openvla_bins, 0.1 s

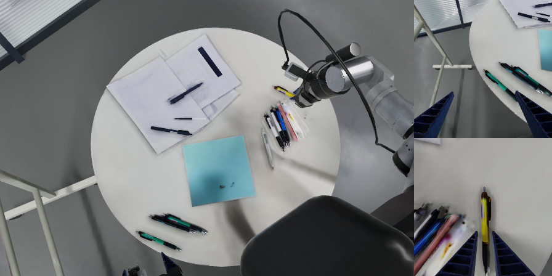R 282 -139 1188, -37 6 93, 51 -82 26, 25. L -164 329 952, -34 -50 79, 91 -40 13, 103. Camera 1108, 0 -30 -95

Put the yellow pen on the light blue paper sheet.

128 128 129 128 128 128 55 128 128 128 128 128 128 255
